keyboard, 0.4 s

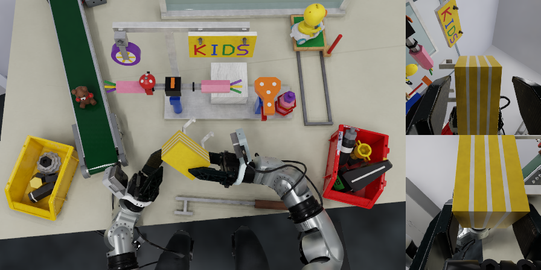R -20 684 139, -97 -23 10, -8 66 74, 46. L -88 671 140, 50 -63 60, 8 -65 -75, 56. Camera 821, 0 96 28, 100 0 0

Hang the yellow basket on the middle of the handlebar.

R> x11 L> d4 r3 w4
